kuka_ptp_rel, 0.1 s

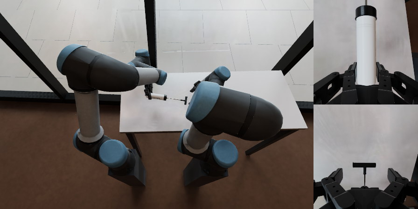R joints -202 -93 142 -133 -66 76, 376 -151 123, 6 40 -91, -99 17 1, 85. L joints -206 -66 114 -118 -108 75, 425 104 72, -43 -13 -89, -90 17 41, 33. Camera -188 36 1086, 47 2 -88, 1 -100 -2

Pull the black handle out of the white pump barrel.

R: PTP_REL {A1 0.00, A2 -0.15, A3 -0.01, A4 0.13, A5 0.00, A6 0.03}
R: GRIP(85.0)
L: GRIP(0.2)
